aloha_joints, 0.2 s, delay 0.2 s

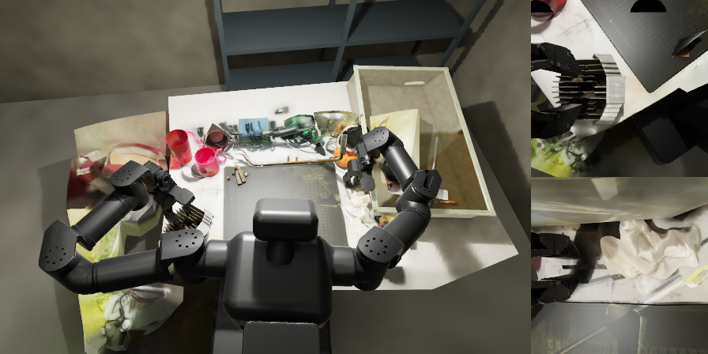R joints -71 -48 76 -61 57 -75 49, 480 -339 17, 7 -5 -100, -8 100 -6, 26. L joints -70 108 -74 -135 7 -3 -83, 232 361 173, -8 -10 -99, -85 52 1, 49. Camera -190 30 1275, 47 2 -88, 4 -100 0
[-1.227, 1.881, -1.296, -2.356, 0.125, -0.047, -1.444, 0.45, -1.246, -0.840, 1.328, -1.069, 0.999, -1.311, 0.861, 0.24]

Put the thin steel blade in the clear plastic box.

[-1.227, 1.881, -1.296, -2.356, 0.125, -0.047, -1.444, 0.45, -1.287, -0.837, 1.412, -1.066, 1.004, -1.279, 0.805, 0.24]
